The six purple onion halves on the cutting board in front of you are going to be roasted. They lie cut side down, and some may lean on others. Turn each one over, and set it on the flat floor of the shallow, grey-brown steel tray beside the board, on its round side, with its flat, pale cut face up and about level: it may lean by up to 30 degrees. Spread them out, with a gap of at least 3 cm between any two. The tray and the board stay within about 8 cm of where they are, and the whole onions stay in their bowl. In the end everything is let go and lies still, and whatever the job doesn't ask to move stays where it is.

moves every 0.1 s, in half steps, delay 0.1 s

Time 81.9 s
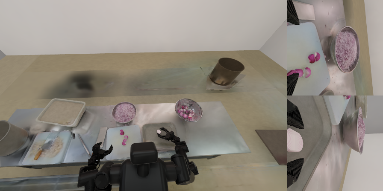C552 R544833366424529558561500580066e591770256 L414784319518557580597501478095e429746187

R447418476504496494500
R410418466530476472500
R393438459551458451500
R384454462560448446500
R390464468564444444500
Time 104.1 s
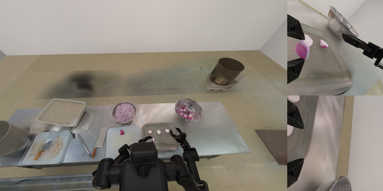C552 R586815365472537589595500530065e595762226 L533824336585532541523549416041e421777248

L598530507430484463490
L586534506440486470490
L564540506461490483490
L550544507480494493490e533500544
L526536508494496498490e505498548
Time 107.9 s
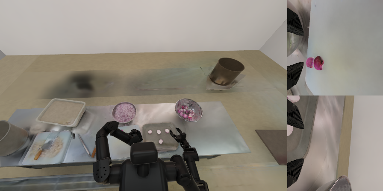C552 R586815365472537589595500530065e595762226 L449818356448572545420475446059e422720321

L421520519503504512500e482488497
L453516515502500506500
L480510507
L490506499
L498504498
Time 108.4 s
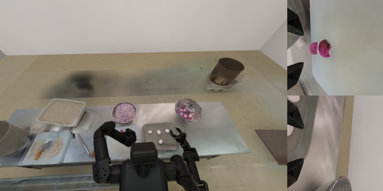C552 R586815365472537589595500530065e595762226 L438821359445569547420472447059e418718320

L498502498
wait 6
L494514504500500500494
L485528507500500500494
L479540511500498500495
L475544512
L479536511
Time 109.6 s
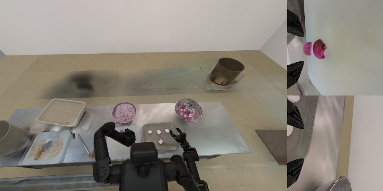C552 R586815365472537589595500530065e595762226 L435828361445569546420472446054e418721319

L485526509
L492514505
L498504502
hold
hold
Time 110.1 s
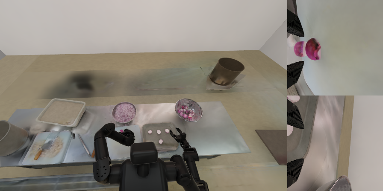C552 R586815365472537589595500530065e595762226 L433831362444569546421472446054e418724319

L500500500500500500460
L500500500500500500460
L500500500502500500460
L500500500502500500470
L500500500500500500470
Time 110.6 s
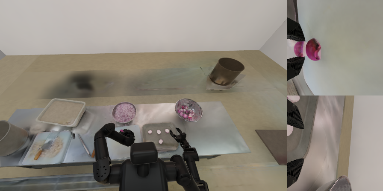C552 R586815365472537589595500530065e595762226 L433831362444569546421473446031e418724319

L500500500500500500470
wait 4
L502486500
L506474500
L532456494497494492490
L561446486493490481490
L598450479485480455490
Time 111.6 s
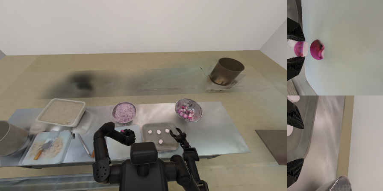C552 R586815365472537589595500530065e595762226 L439825360448574542421476444031e414722318

L616464470476470434490
L628472475475464422490
L628482469473464420490
L624492468471464420490
L622498468471462422490
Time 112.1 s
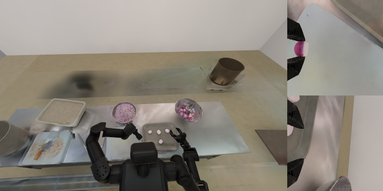C552 R586815365472537589595500530065e595762226 L470820350498599510435507424031e402725310

L616504470471460422490e462582435
L615508466471462422490e471590430
L611518463469462422490
L611522463469462424490
L605532465469462428490
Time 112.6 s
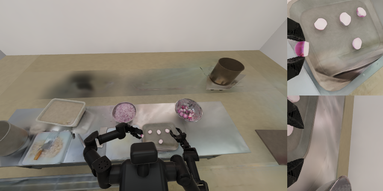C552 R586815365472537589595500530065e595762226 L502821342564577497474517405031e397745294

L605540463469464428490
L593548464472470438490e559602432
L578556467475474450490e577596435
L562554478484482469490
L543558483491490485490
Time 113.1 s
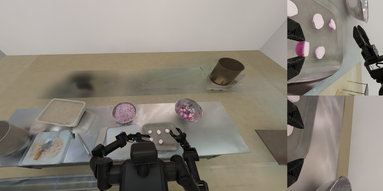C552 R586815365472537589595500530065e595762226 L525831334593537503502502400031e408764281

L522540497496496494490
L508528501
L500514500
L500504496
hold
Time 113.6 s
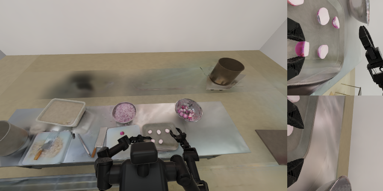C552 R586815365472537589595500530065e594762226 L528837334594534505505500400031e415769279

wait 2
R484498501504498496500 L502498498500500500520
R468496500506494494500 L502496498500500500520
R424492495519486483500 L494484502500500500518
R394488493532480474500 L486474505500500500509
R363498487540470467500 L455448509502498500500
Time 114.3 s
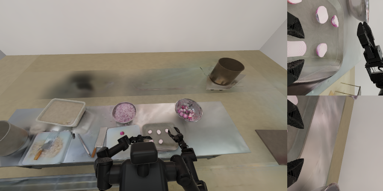C552 R573812365468528591591482537065e592764227 L527835333594534504504500400049e410767278

R354498488549464457500 L427428513
R352500490555460452500e471536548 L388428524502488502500
R356500492558460450500e475536566 L370434525500480502500
R364500497560460450500 L354450526500472504500e404442431
R366498499564458448500 L352460524500470504500e419440428
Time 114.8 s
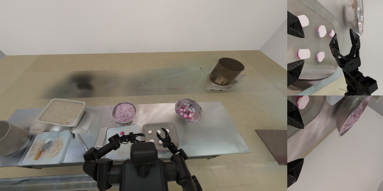C552 R536811360443503582554426540065e586770237 L500819338592535515516501401050e391755271

R370498501564456446500 L350468524498468504500
R371496503564456446500 L350472524498468504500
R372494501566454446500 L350476524500468504500
R372496499568454444500 L348482524500468504500
R372494499570454445500 L346486524498470506500
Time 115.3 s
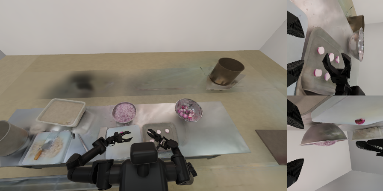C552 R504814358415501552497400497065e585773258 L462810344584536540543500410050e375738258

R372494497568454444500 L344490523498470506500e474440468
R372496497568454444500 L344490525498472506500e480450473
R372498497570452445500 L344496521498472504500
R372500497570452443500 L344496520498478504500
R370500497570452445500 L346500518496482504500
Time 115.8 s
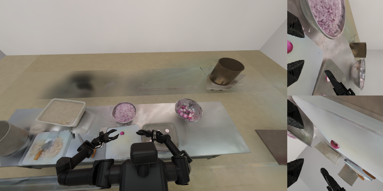C552 R473819356407529521464434434065e580770278 L423807351572539558563500422050e370726252

R370502497570452445500 L366498521498486504500
R372508495568452444500 L387500516500492504500
R386506496557458454500 L425500513
R402510497549464461500 L451498513
R434516500528480476500e442468552 L479496509
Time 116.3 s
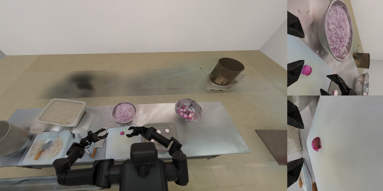C552 R446824356422561513479494402065e566765298 L399807354567541561567500426050e370725253

R454514499511492493500e460480531 L494498506
R484512505 L502498504
R494506502 L502498502
R496498502
R496498500
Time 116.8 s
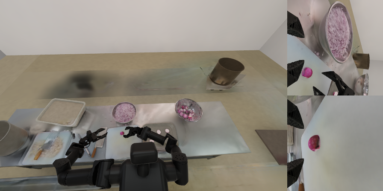C552 R441826356423563513483499402065e559761303 L398807354567541562568501427050e370726253

hold
hold
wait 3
R492512501
R484524503
R476538502
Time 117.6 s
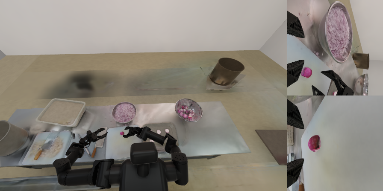C552 R439828356423563514482500402065e557761303 L398807355567541562568501426050e370726253

R472542500
R478536499
R482528497e475492508
R492514497e487490509
R500504502
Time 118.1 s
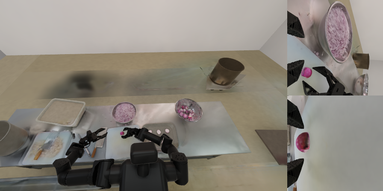C552 R434835356423563513483499401065e550761304 L398807355567541562568501426050e370726253

hold
hold
hold
R500502500500500498460
R500502500500500500460
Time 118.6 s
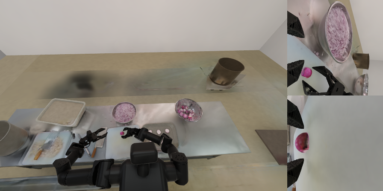C552 R434835356424563513483499402057e550761304 L398807355567541562568501426050e370726253

R500500500500500500460
R502502500500500500460
R502500500500500500460
R500500500500500500460
R506488498
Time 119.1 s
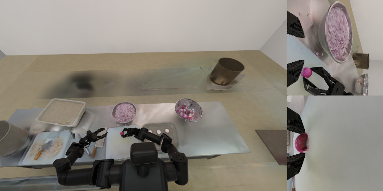C552 R434835357423563513483500402043e552761304 L398807355567541562568501426050e370726253

R510474499
R542456497494508504490
R572448497488514505490
R609458493467536512490e614510472
R627466491449554519490e618518444
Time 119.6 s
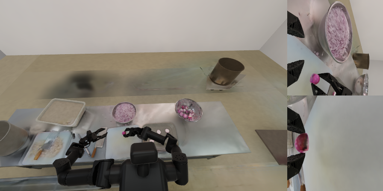C552 R446825354422561515471486405043e565762300 L398807355567541562568501426050e370726253

R639480487440560522490
R637488487436562524490
R635498483434562526490
R633500483434562528490
R634506481434562530490
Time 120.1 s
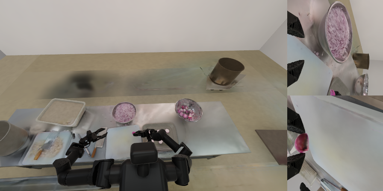C552 R478820351419554525441432456043e588766280 L398807355567541562568501426050e370726253

R633508483434562532490
R634514481432560533490
R634516479431558535490
R636522479431556537490e549470421
R634524479433554538490e545466429
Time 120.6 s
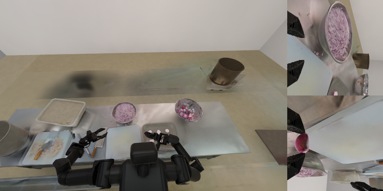C552 R509818347418544537468411534043e600764257 L398807355567541562568501426050e370726253

R636528477433552538490
R632526477433550542490
R632530477433548544490
R632532477433548546490
R630534477437544546490
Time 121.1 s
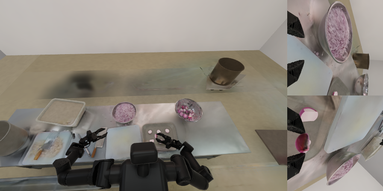C552 R541822344421536549526448581042e608757244 L398807355567541562568501426050e370726253

R628540477439542546490
R614540482449536541490
R599544483456530535490
R575544489472518522490
R555546492489508509490e467536518
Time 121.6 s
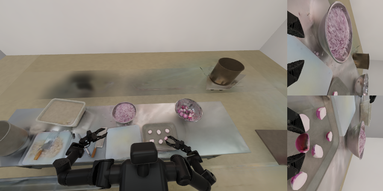C552 R568832339424533556559498581042e608756241 L398807355567541562568501426050e370726253

R530534502498504504490e467534518
R515524509
R503508508
R500502504
hold
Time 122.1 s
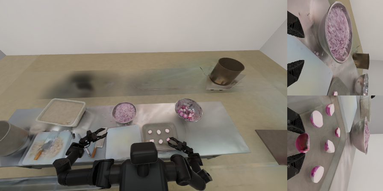C552 R572837339425532558561500579042e603761244 L398807355567541562568501426050e370726253

hold
R498498502500500502520
R498496502500500500520
R502484502500500500518
R506474500500500500508
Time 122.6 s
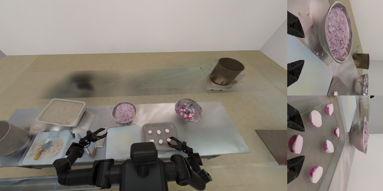C552 R571836339424532557560500580059e605760244 L398807355567541562568501426050e370726253

R517448521
R521428542
R529418578500496496500
R535426601498492494500
R550428616497484488500
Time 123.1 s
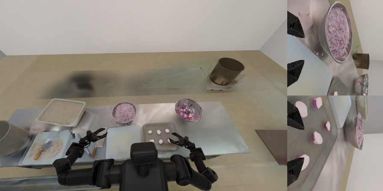C552 R577821352424534555559502581061e612753248 L398807355567541562568501426050e370726253

R564436619495480484500
R590452560493478480500e510480589
R606466499492474477500e514472561
R603492463493482481500
R585504458497488486500
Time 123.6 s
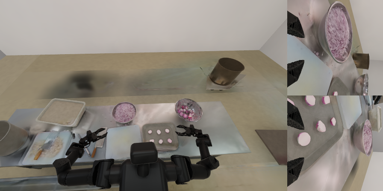C552 R597812360421550535541499591061e615748266 L398807355567541562568501426050e370726253

R556516470496494494500
R538514495
R516506507
R504500506
hold
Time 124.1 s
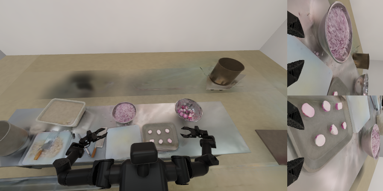C552 R606815356422553533538500592061e614748272 L398807355567541562568501426050e370726253

hold
hold
hold
hold
hold
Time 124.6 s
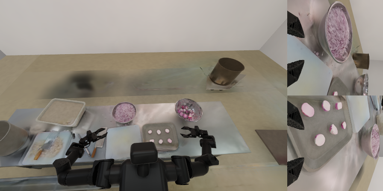C552 R606815356421553532538500592061e614748272 L398807355567541562568501426050e370726253

hold
hold
hold
hold
hold
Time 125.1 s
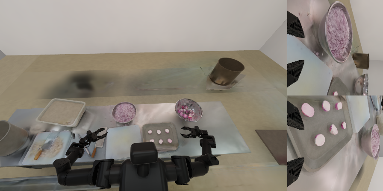C552 R606815356421553532538500592061e614748272 L398807355567541562568501426050e370726253

hold
hold
hold
hold
hold
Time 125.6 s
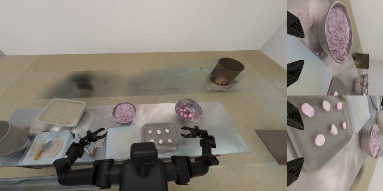C552 R606815356421553532538500592061e614748272 L398807355567541562568501426050e370726253

done
